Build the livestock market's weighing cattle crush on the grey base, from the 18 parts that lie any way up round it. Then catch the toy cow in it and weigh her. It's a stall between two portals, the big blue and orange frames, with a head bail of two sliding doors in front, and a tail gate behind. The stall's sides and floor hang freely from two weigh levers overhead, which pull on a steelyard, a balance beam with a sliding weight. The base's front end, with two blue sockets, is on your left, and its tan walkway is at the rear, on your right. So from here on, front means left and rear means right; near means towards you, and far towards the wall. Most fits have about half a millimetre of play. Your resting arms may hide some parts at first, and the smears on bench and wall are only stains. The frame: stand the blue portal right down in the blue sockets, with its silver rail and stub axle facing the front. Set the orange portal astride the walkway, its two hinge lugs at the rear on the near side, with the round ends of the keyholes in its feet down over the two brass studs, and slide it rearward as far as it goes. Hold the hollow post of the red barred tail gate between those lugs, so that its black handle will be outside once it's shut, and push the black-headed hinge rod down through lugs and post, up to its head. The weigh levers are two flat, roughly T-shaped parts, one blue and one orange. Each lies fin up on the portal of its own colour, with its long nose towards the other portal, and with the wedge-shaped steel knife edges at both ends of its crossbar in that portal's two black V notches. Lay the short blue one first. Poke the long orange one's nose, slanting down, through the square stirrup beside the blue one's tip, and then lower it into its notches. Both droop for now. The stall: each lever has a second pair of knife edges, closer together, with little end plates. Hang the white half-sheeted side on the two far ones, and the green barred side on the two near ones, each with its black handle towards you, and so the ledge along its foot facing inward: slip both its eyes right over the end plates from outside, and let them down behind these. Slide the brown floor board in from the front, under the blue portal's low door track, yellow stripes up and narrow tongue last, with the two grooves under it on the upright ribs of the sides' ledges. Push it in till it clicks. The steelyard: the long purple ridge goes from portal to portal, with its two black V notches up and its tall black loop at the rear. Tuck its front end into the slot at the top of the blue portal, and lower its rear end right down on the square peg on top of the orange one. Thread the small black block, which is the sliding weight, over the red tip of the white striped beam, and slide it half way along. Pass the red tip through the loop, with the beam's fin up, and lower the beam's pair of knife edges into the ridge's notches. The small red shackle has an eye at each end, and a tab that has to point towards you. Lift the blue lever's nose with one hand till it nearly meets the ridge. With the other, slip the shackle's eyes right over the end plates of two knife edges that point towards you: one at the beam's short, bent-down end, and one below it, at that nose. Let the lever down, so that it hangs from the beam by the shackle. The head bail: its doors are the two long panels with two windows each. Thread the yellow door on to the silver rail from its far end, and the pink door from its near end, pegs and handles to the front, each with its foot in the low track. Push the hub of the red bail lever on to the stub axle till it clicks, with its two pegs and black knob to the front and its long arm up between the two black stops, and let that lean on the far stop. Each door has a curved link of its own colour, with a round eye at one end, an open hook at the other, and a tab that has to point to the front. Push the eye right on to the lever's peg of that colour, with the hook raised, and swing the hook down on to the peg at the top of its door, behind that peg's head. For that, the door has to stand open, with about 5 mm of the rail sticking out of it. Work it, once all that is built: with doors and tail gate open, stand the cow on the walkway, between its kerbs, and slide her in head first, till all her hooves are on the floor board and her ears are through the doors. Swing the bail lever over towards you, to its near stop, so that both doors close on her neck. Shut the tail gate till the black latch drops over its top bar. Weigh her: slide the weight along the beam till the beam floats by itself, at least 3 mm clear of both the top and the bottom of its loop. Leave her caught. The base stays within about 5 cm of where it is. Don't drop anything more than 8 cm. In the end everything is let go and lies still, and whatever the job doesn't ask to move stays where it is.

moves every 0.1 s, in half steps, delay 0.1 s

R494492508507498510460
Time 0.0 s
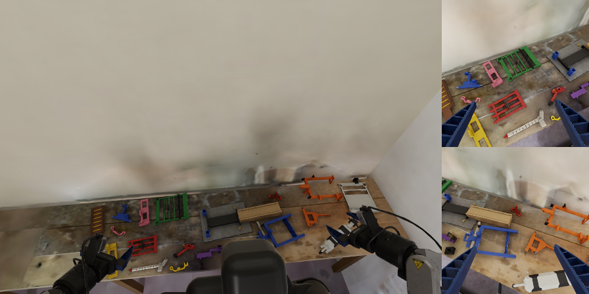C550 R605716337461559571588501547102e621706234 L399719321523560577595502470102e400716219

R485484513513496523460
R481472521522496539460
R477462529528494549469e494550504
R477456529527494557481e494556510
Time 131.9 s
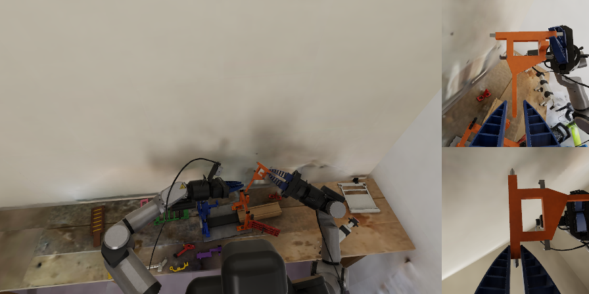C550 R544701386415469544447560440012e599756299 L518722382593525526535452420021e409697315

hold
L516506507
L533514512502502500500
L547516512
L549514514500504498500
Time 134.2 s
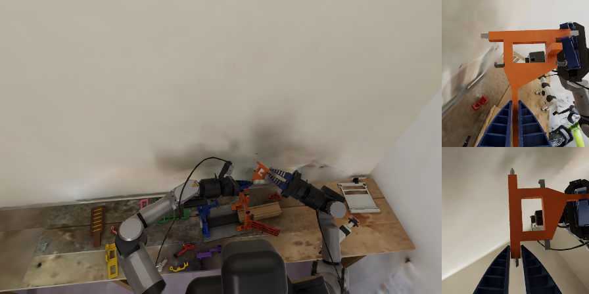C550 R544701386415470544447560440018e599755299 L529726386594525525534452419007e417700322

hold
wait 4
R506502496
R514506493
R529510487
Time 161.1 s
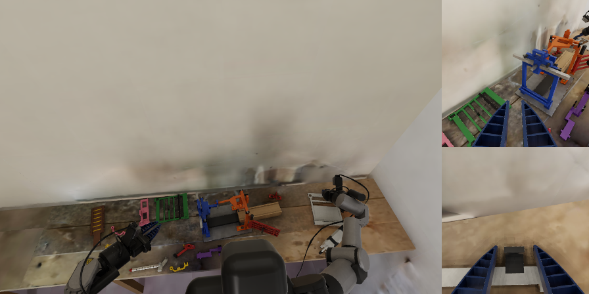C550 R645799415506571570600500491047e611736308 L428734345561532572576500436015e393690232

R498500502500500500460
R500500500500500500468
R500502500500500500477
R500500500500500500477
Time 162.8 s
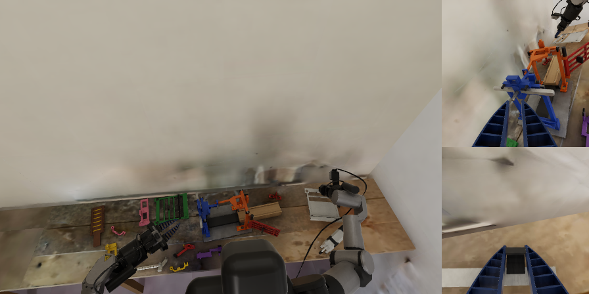C550 R636786417506572569600501491024e614735305 L452731346575516564556538426015e389702238

R437394483507482510490 L604488501524528507500e481536565
R437388471511474515490 L590488503522524507500
R440392457511470515490 L574492502518520507500
R436398449509470516490 L566492499516518507500
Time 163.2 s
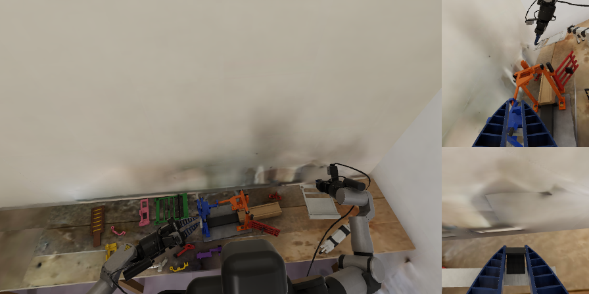C550 R622766412488568573599511506024e619731299 L472730346585510552539554425015e385708251

R429408446505470514490 L556494501514516507500
R421414446505468512490 L552494501514516507500
R409426447505466512490 L548496502514514507500
R402434449503468510490 L546496502512514507500
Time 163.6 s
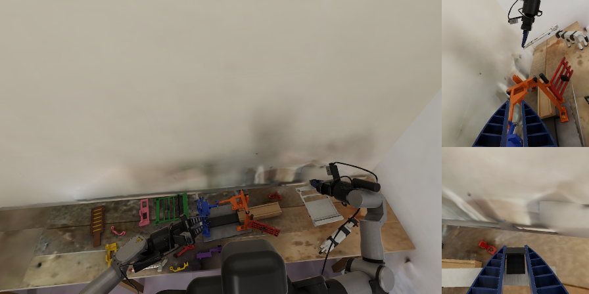C550 R605748401463562569593522530024e623729294 L483729346590509543528562427015e384710262

R394446449501466510490 L544496502514514507500
R388452448499466510490 L544496502514514509500
R386464448500466508490e499492510 L548496502516516509500
R382470448500462506490e497492514 L550496503518518509500
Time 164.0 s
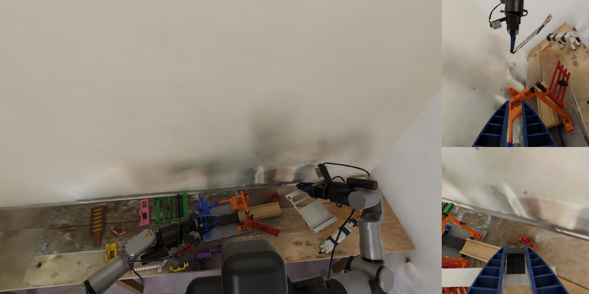C550 R582738390442558558581529551024e622729295 L493728346593511534517571431015e385711273

R382486448496462506490 L554496503517518511500
R380490450496460506490 L554498503519518511500
R378500450496458504490 L558498503523520513500
R376506450494454504490 L562498501525522517500
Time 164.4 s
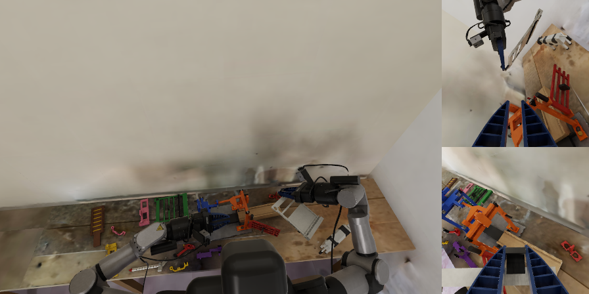C550 R558735379426556537562535570024e620729301 L504728347596515523502580440015e388713285

R382512452492450502490 L564498501529526519500
R390514456490450501490 L564502501533528522500
R416506468494470500490 L550502503527520519500
R437502479498490500490e489494517 L534500502521514515500
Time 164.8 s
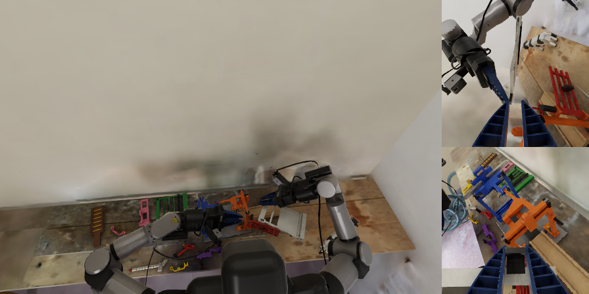C550 R535738369418557508536540584024e612729313 L516729347596525510481589459015e395711300

R469500488e502494502 L516500501512508507500
R494502494 L506500502
hold
hold
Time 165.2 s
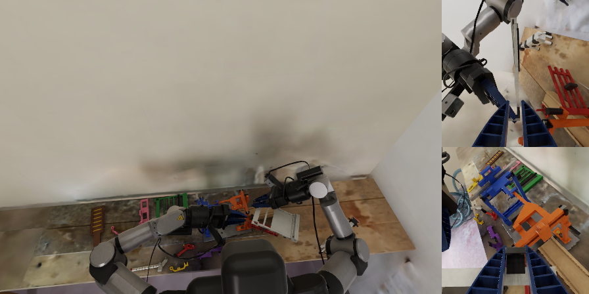C550 R529738367418557505533541585024e611729314 L519729347595529507475591467015e398709305

hold
L516508503
L532516504
L544516502
L546516504498500498500
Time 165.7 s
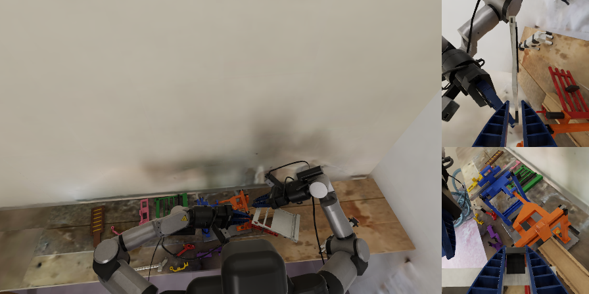C550 R529738367418557505534540585024e611729314 L524731348595529507475591467015e400710307

L536510502
L522508501
L510502502
hold
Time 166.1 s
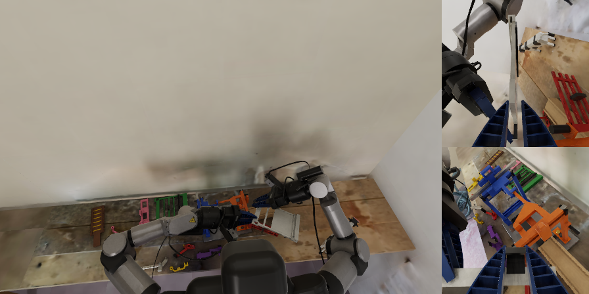C550 R529738367418557505534540585024e611728314 L530733348596528507476591466015e404711312

hold
hold
L500498502500500500485
L500500502500500500485
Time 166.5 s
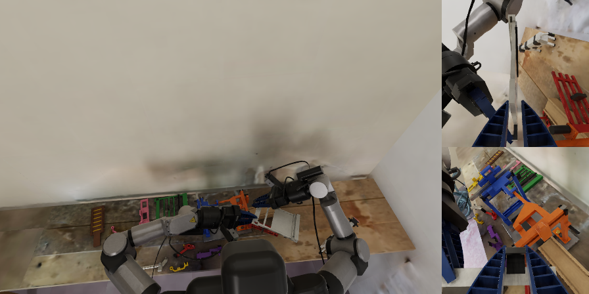C550 R529738367418557505534540585024e611728314 L530733348596528507476591466011e405711312

L500500500500500502494
L500500500500500502494
L500500500500500500494
hold
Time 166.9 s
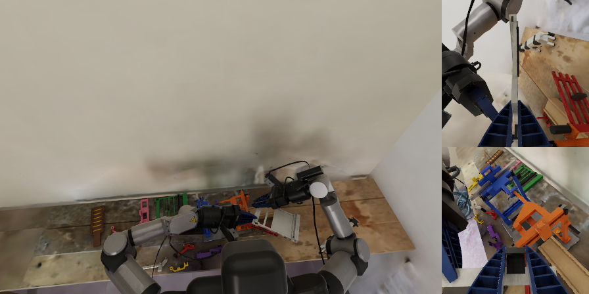C550 R529738367418557505534540585024e611728314 L530733348596529507475591466006e405710312

hold
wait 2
R498500500500500500514
R498500500500500500512
R500500500500500500509
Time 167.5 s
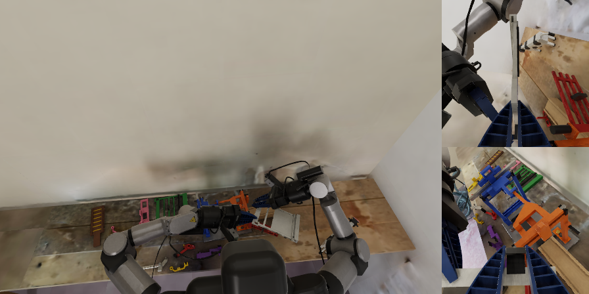C550 R529738367418557506534540585030e611728314 L530733348596528507475591466006e405710312

hold
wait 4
R508496498
R514490499
R528480499
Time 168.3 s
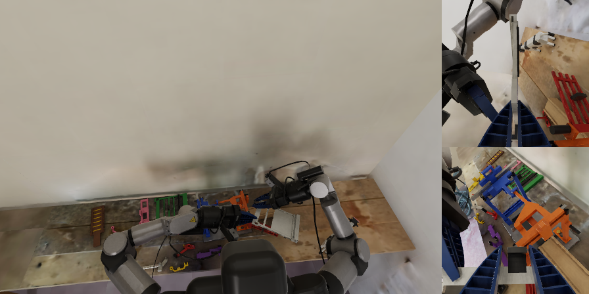C550 R530738367418557505533540585034e611728314 L530733348596528507475591466006e405710312

R538474500
R540474502
R536476502e523468489
R520486503e516474491
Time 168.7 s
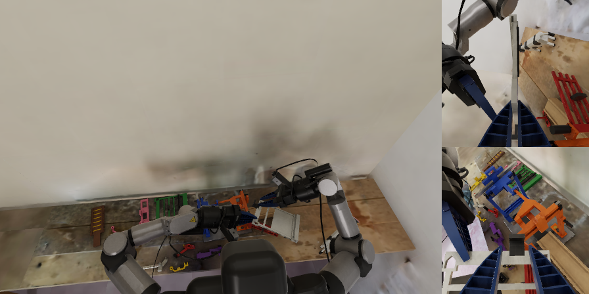C550 R537733366418557505533540585034e613725313 L530733348596528507475591466006e405710312

R508500504
hold
hold
hold
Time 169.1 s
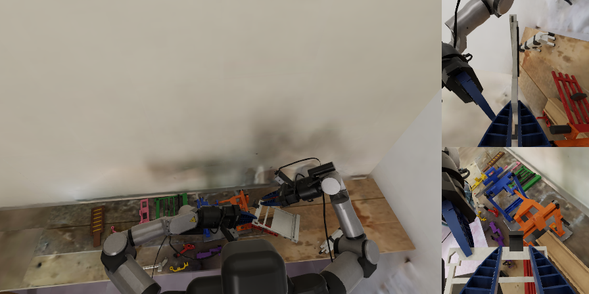C550 R538732366418557505533540585034e616723311 L530733348596528507475591466006e405710312

R508500498508506502500
R516500497516510505500
R533504490520514503500
R543506486522516503500
R553508481522516503500
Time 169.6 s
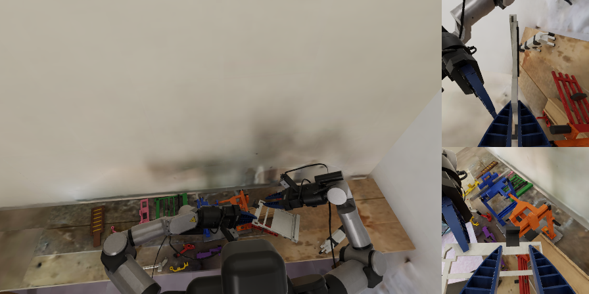C550 R543732366417553518539531587034e620727302 L530733348596528507475591466006e405710312

R559510477522518505500
R569508475524520505500
R576508472526522503500
R580508472530526504500
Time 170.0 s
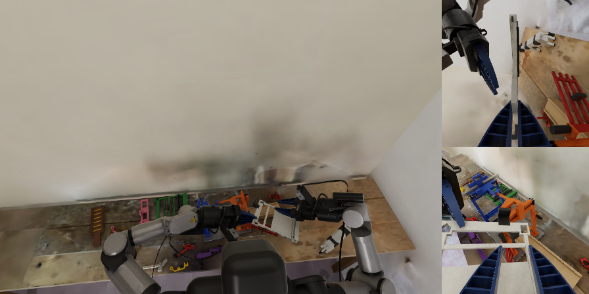C550 R555733361419545537549517585034e622736284 L530733348596528507475591466006e405710312

R580508472532528504500
R555506483526524503500
R531504490518518503500
R510500495510508502500
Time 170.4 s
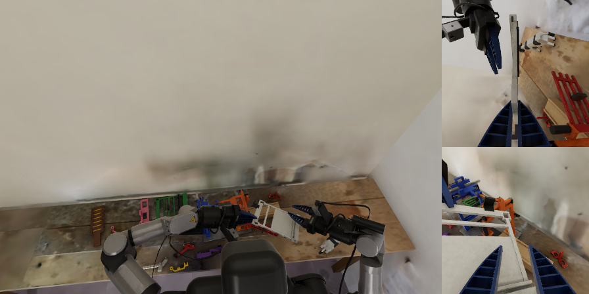C550 R568734357426534559563502578034e615748266 L530733348596528507475591466006e405710312

hold
hold
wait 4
L488494509510502504495
L475486517520504509495
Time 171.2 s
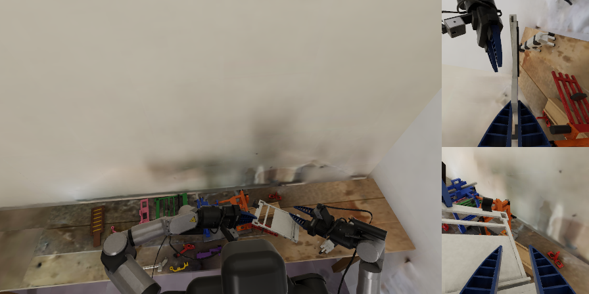C550 R569734356427532561564500576034e613750263 L530733348595529507475591467006e405710312

L462470534527504511495
L456460542531506514495
L454456548529504513495
L456458546525504511495
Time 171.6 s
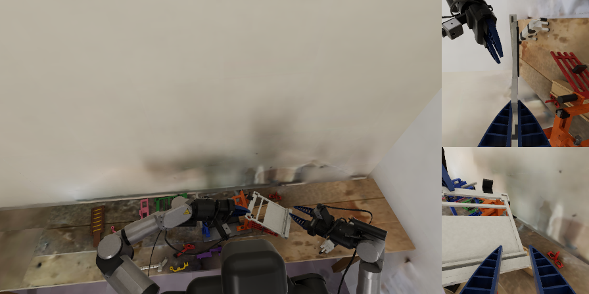C550 R569734356427532561564500576034e613750263 L522728355593536509466593486006e403706311

L456456548523506511495
L453454550523506511495
L445444565529506513495
L434438577533508518494
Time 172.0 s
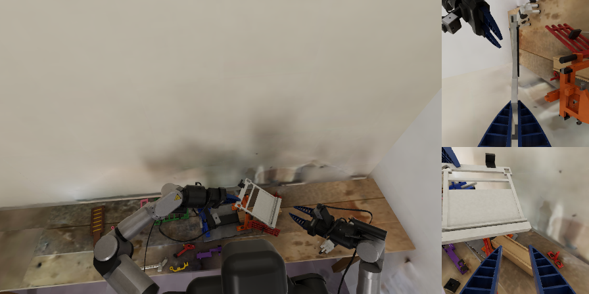C550 R569734356427532561564500576034e613750263 L512719365590543512457590505006e404702311

L430440583533510518495
L432452581533510518495
L444468569527510515495
L455474560523510513495
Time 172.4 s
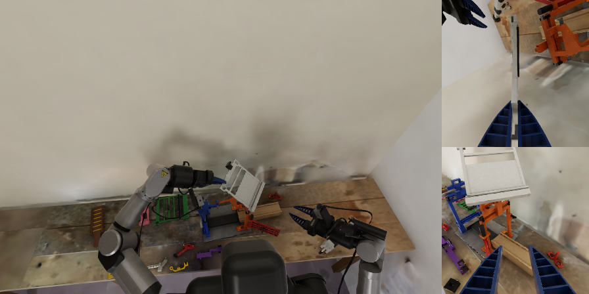C550 R569734356427532561564500576034e613750263 L497710381584551516446579530006e409697316

L466480548517508511495
L472482541514504509495
L478486537514506509495
L478488537514506509495
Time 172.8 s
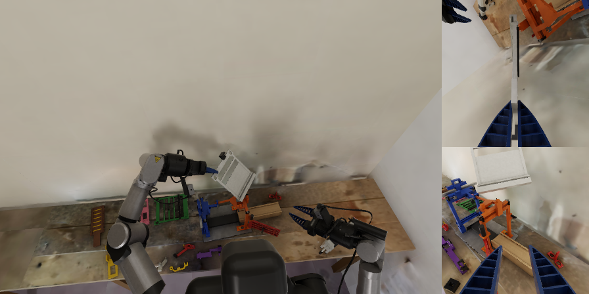C550 R569734356427532561564500576034e613750263 L490706391581556518443570543006e417693320

L478498531515508511495e534468510
L475506523517510513495e526472505
L467520516519512519495
L465528512521514521495
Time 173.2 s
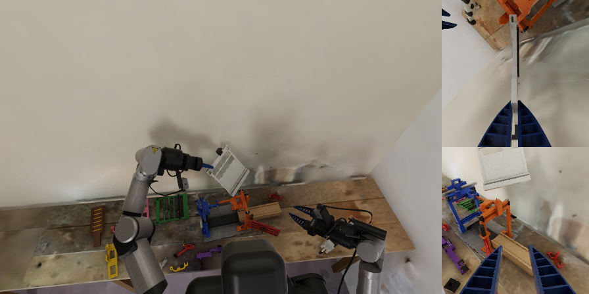C550 R569734356427532561564500576034e613750263 L484707397577560520441558556006e423689323

L470532508521514519495
L474534505519516519495
L476544505519518519495
L480550507519518521495
